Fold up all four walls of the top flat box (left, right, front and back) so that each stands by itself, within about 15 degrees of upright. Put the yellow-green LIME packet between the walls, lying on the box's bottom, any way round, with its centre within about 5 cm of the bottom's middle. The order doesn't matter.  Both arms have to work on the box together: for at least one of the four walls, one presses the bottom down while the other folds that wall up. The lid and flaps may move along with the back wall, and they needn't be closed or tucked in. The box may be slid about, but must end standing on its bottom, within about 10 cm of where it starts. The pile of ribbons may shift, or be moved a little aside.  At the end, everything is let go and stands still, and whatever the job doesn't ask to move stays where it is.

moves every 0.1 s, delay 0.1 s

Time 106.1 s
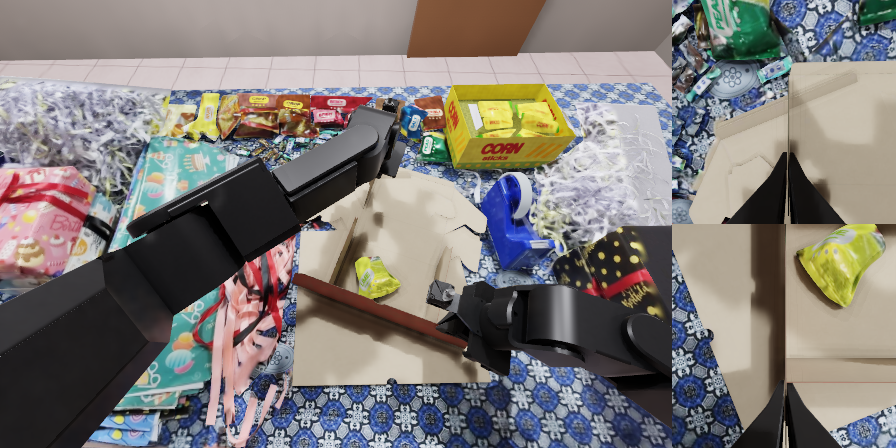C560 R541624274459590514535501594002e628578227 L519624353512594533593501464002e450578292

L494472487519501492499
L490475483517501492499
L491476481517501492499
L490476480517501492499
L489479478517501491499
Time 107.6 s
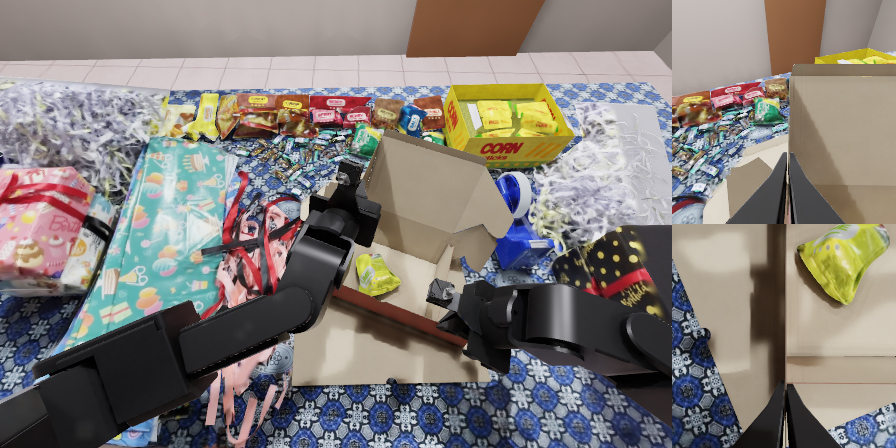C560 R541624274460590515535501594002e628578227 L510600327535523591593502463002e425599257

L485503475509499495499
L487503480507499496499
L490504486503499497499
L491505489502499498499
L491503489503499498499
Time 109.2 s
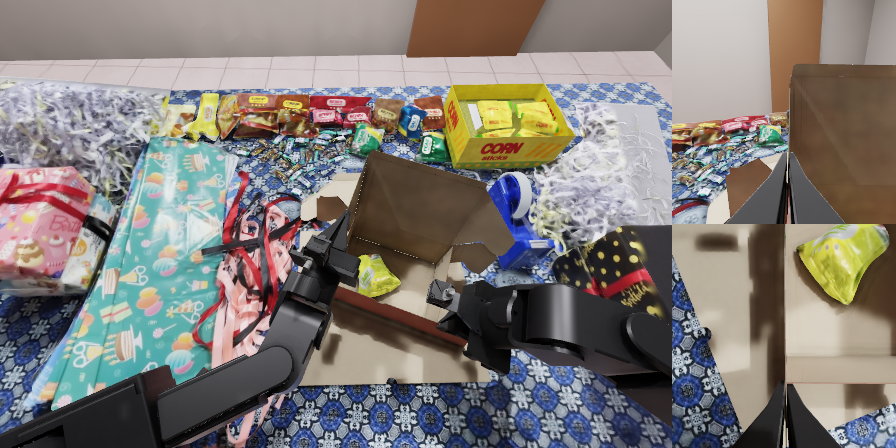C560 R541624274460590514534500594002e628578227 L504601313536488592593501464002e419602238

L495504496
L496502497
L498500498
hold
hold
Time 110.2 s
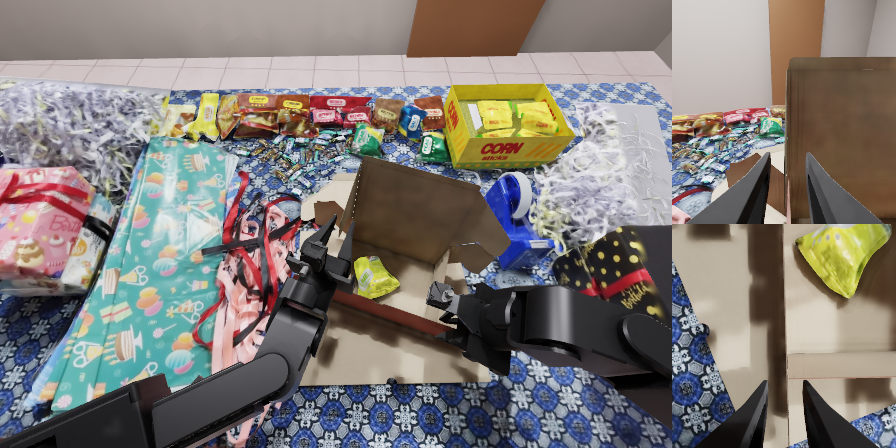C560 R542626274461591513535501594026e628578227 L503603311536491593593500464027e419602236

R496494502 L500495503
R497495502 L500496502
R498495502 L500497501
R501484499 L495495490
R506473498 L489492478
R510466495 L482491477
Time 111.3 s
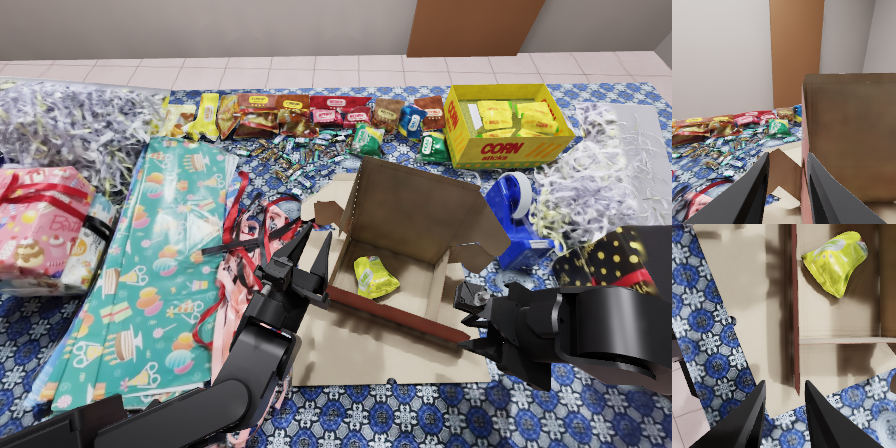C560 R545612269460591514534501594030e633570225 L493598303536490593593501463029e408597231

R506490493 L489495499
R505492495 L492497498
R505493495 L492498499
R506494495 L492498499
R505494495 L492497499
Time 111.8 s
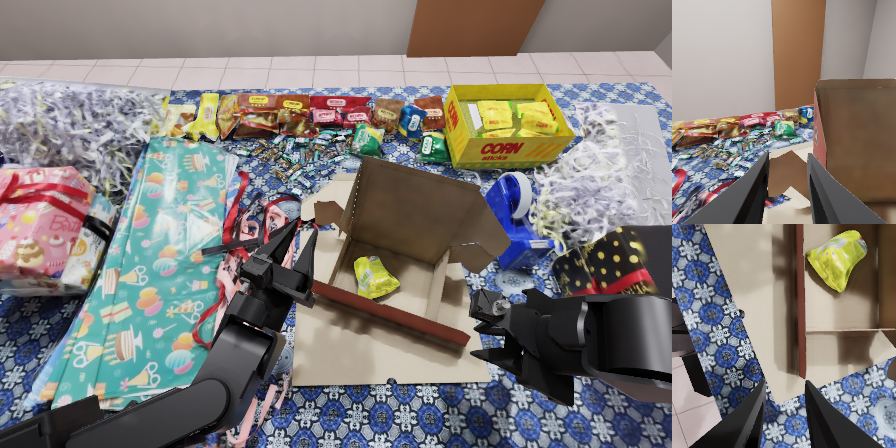C560 R547608266460591514534500594030e636565224 L489596303536490593593501464029e404594230

R505494495 L493497499
R503495497 L496499499
R503497499 L498500499
R502499501 L499501499
R503499501 L499501499
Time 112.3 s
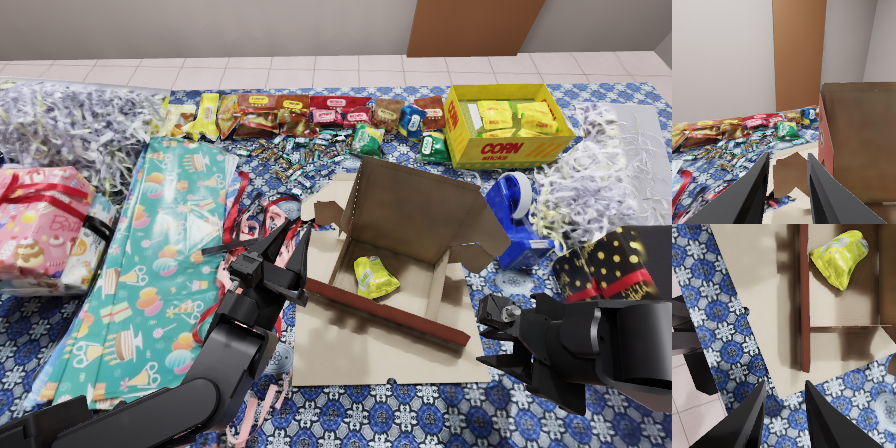C560 R548606264460591514534500594030e637563223 L487595303536490593593501464029e402593230

R503499501
R503499501
R502500500
hold
hold
hold
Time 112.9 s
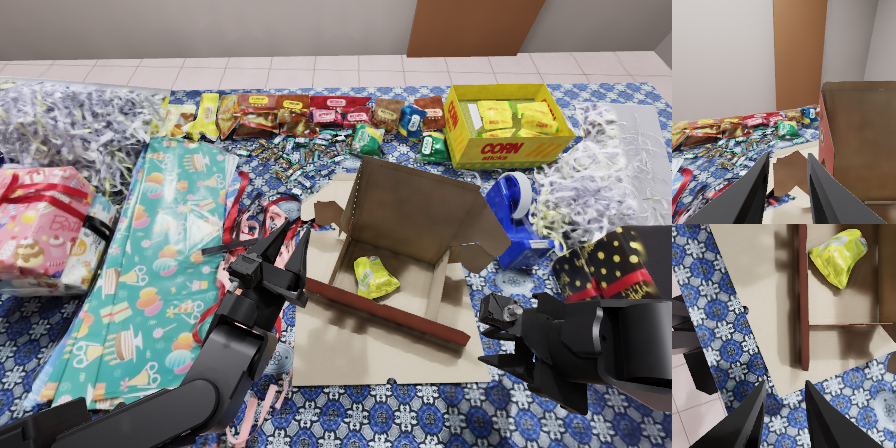C560 R548606264461591514534500594030e638563223 L486595303536490593593501464029e402593229

hold
hold
hold
hold
hold
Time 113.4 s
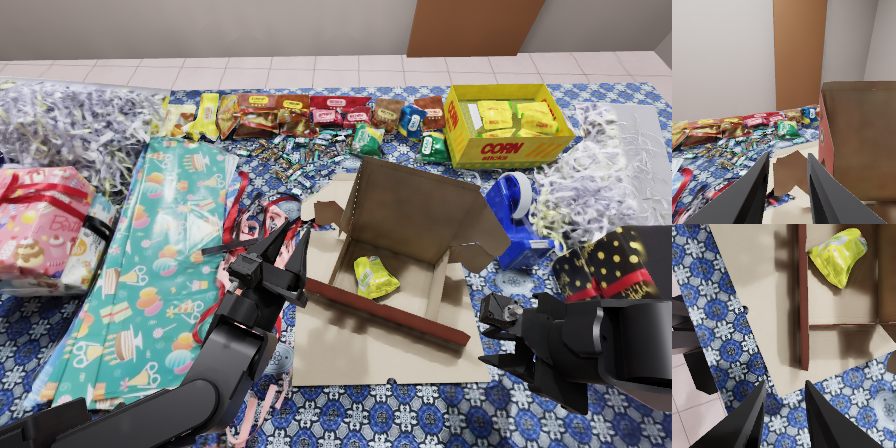C560 R548606264461591514534500594030e638563223 L486595303536490593593501464029e402593229

hold
hold
hold
hold
hold
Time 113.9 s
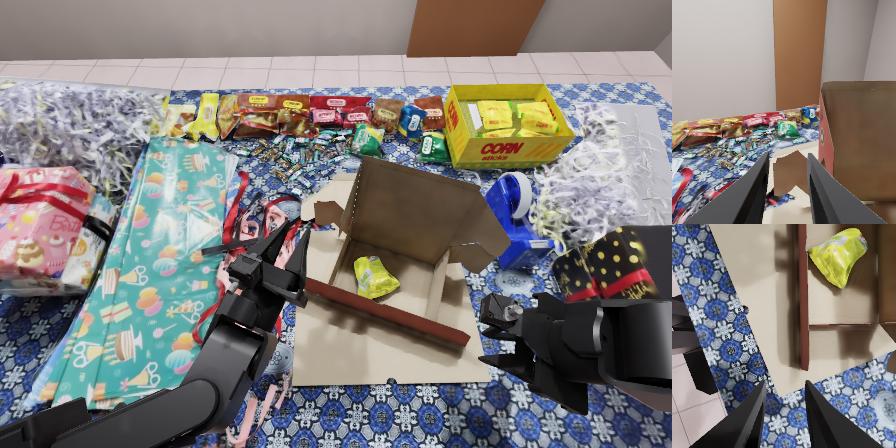C560 R548606264461591514534500594030e638563223 L486595303536490593593501464029e402593229

done
